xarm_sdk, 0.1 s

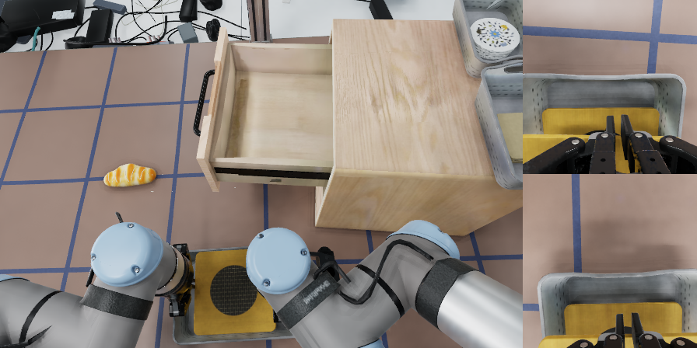R 248 -27 102, 0 0 -100, -100 -4 0, 10. L 261 157 103, 0 0 -100, 100 4 0, 10. Camera 175 -26 807, 42 4 -91, -2 -100 -5
right.set_servo_cartesian([248.3, -26.5, 101.7, 179.9, -0.1, -87.9])
right.set_gripper_position(98)
left.set_servo_cartesian([261.0, 156.7, 102.8, -179.9, -0.3, 92.2])
left.set_gripper_position(95)

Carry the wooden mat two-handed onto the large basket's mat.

right.set_servo_cartesian([248.1, -24.6, 79.6, 180.1, 0.3, -87.7])
right.set_gripper_position(100)
left.set_servo_cartesian([260.0, 153.8, 80.7, -180.0, 0.1, 92.0])
left.set_gripper_position(99)
